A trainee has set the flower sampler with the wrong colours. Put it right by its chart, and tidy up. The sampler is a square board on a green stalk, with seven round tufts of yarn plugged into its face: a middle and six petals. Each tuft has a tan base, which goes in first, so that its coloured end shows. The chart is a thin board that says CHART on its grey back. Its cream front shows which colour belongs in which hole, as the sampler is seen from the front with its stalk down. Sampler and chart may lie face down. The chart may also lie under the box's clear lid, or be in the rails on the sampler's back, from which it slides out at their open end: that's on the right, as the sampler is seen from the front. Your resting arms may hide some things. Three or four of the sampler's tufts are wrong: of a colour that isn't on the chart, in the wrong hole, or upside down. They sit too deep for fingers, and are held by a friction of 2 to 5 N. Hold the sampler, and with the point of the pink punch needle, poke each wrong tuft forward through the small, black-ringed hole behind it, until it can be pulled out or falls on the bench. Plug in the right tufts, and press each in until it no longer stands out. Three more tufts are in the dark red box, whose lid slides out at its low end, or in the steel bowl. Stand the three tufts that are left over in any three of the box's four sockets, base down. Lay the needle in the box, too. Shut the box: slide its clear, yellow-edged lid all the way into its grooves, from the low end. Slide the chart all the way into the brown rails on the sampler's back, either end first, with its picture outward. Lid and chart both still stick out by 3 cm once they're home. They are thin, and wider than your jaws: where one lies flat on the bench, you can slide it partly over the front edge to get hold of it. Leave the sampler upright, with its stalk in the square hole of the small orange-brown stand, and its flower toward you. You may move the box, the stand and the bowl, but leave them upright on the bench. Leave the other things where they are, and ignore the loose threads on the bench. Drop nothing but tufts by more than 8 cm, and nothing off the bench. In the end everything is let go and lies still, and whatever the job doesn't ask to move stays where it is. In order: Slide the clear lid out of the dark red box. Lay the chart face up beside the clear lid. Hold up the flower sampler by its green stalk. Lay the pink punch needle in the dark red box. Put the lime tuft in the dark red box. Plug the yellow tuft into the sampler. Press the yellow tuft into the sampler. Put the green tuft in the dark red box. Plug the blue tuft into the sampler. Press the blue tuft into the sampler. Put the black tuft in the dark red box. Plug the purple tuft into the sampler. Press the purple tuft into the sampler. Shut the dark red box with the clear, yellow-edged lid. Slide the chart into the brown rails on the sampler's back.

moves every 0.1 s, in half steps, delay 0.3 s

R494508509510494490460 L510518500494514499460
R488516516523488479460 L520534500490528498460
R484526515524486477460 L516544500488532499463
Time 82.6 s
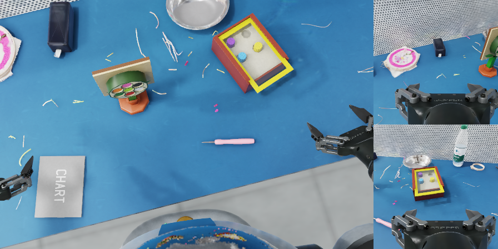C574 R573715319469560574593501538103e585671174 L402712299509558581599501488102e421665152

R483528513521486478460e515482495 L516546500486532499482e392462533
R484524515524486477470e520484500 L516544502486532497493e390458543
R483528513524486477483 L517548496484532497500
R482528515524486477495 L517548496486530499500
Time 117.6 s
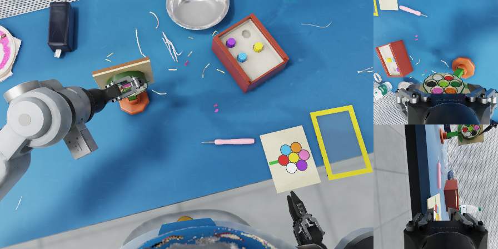C574 R556744277469522593502403524030e615648183 L464716333537581545417551477101e376677236

R461486547484492507500e523496528 L502506511
R458498552474492508500 L501508513e495492511
R463486555482494508500 L502506511e494490511
R462486553482492508500 L497508512
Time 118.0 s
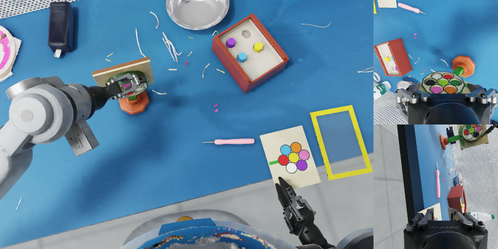C574 R549743285464535586504408539030e621644189 L464718335536581545417550476101e376678237

R460498553471490510500 L501508515
R460488559471490510500 L502506511
R464486553471490510500 L502502502
R471490541469490510500 L502500500502500500460
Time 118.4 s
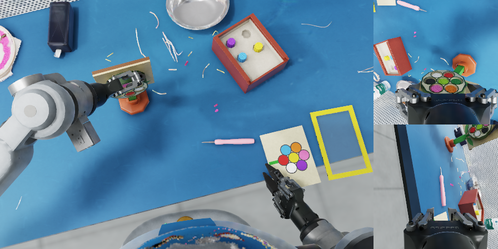C574 R542745294457549576507418557030e626645196 L464719338536581545417550477101e376677239

R478490536471490510500 L502498500502500500460
R484492527471490510500 L503500497500500500460
R489494524469490510500 L503500497500500500460
R490496525469490510500 L502492498500500500460e492488508
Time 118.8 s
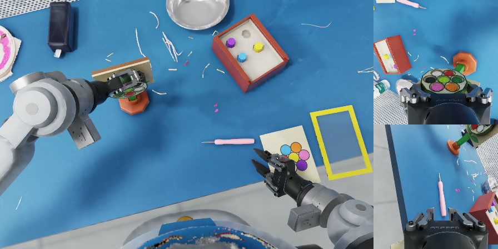C574 R536745301449563559509436576030e631647208 L464720339536581546417550477090e377678239

R494498525470490508500 L502484498500500500460e492486510
R495500523470490508500 L498478502
R494500525470492508500 L499476504
R495502523472494508500 L497476505
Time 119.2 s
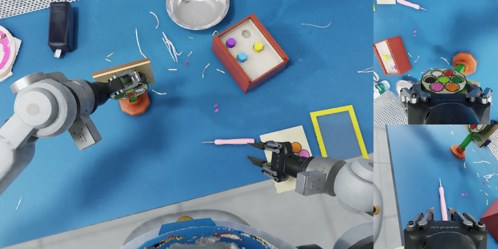C574 R533745304440570538507458590030e633650219 L464719338536581546417550476090e376677240

R495500523476494507500 L499478506
R496502518478496505500 L499482504
R496500518480496506500 L499482504e490482510
R495502513480496506500 L499482504e487480512
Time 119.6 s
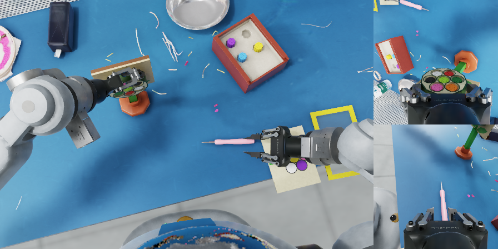C574 R531745307434573517503480598030e633657229 L464716338536581545417550476090e375675241

R496502518480496506500 L497482503
R497502514487498503500 L500488502
R500500510 L500494502
L499496504
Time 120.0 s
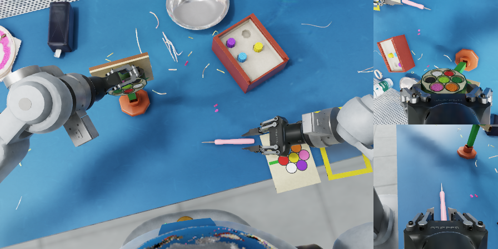C574 R530746309430572503500496600030e630664235 L464713338536581546417550476090e374673243

L500496502
L500496502
L500496502
L500496502
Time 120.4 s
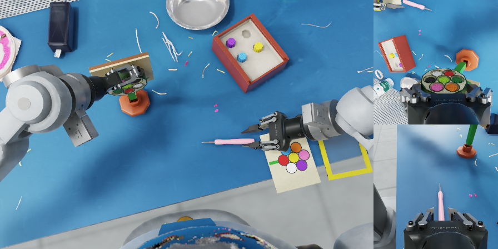C574 R530746310430571500499499600030e628667238 L464712338536581546417550476090e373673243

L498498502
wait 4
R501516504 L497478495502496492490
R501534506500498500500 L496458491503492484490
R501540504 L491478484508486475490
R501536504 L491506477509482469490
R502522502 L486526470506480471490
R502508502 L489520475509480469490
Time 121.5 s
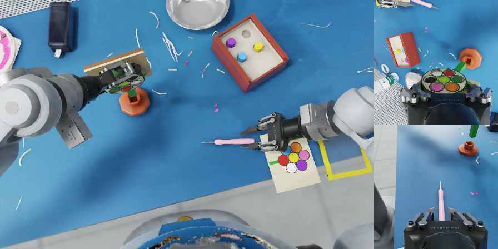C574 R530750310430571499498499600030e627669238 L463707338541576550423558474090e371669238

R501502504500500500470 L490522473507482469490
R501500504500500500470 L486524472507482469490
R500500502500500500482 L485524474507480469490
R500500500500500500490 L483528474505480470490
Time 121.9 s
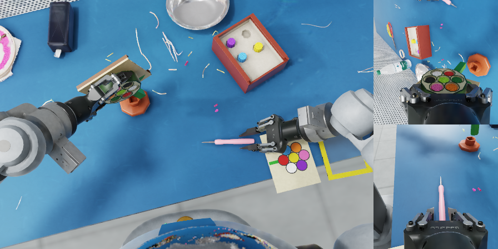C574 R530753310430571499498500600024e626671238 L461709333549561562443576469090e365660219

R500500500500500500490 L483528476505480470490
R500500500500500500490 L480528477507480469490
R494472499502500500490 L480528477507478469490e527524441
R488442499504500501490 L480530477505478468490e536534438
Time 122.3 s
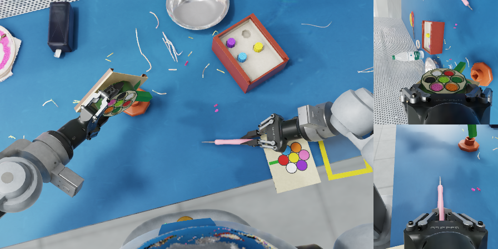C574 R530753311430571499498500600011e626671239 L459712329553544572467589469090e364653207

R490454500 L487520487502488482490
R484472498505500503490 L487522485504488482490
R479474495505502503490 L487516483508482473490
R473470494507502504490 L486534472505480468490
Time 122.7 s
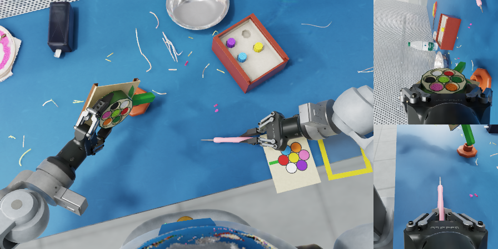C574 R528747311429571500498498600011e627669238 L457716325550529581492595471090e369657196

R470472495508502502490 L483528476505480468490
R469476493508500502490 L489524485480482440490
R466476495509500504490 L495516493460486411490
R468476495507502504490 L498502502457488407490
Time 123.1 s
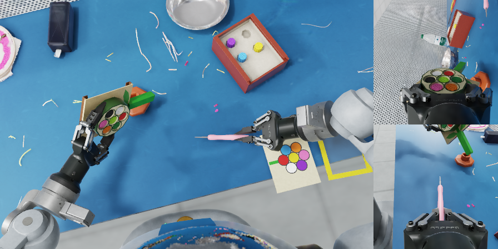C574 R524741311428569504500494600011e628668237 L454718321544514589514596478090e375662188

R469476493507502504490 L498502500455488406490
R468474495507502504490 L500500498455488406490e514506485
R469476493507502504490 L502500498457488407490e513506487
R468476497509500504490e490516488 L500498498457488407490
